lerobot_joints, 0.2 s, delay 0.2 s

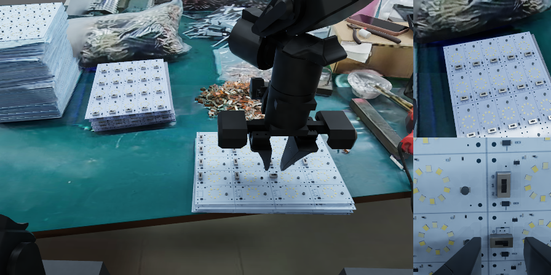R joints 35 91 57 -57 0 34, 211 -84 45, -1 0 -100, 1 -100 0, 21. L joints 1 71 74 -43 1 1, 357 234 270, 76 0 -65, 0 -100 0, 86. Camera -92 18 364, 75 2 -66, 3 -100 0
{"right_j1.pos": 34.6, "right_j2.pos": 90.6, "right_j3.pos": 57.3, "right_j4.pos": -57.3, "right_j5.pos": -0.1, "right_j6.pos": 33.7, "right_grip.pos": 25, "left_j1.pos": 1.2, "left_j2.pos": 71.1, "left_j3.pos": 73.8, "left_j4.pos": -43.4, "left_j5.pos": 0.8, "left_j6.pos": 0.6, "left_grip.pos": 100}

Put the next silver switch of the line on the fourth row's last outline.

{"right_j1.pos": 34.0, "right_j2.pos": 90.5, "right_j3.pos": 62.0, "right_j4.pos": -61.7, "right_j5.pos": -0.1, "right_j6.pos": 40.1, "right_grip.pos": 25, "left_j1.pos": 1.2, "left_j2.pos": 71.1, "left_j3.pos": 73.8, "left_j4.pos": -43.4, "left_j5.pos": 0.8, "left_j6.pos": 0.6, "left_grip.pos": 100}
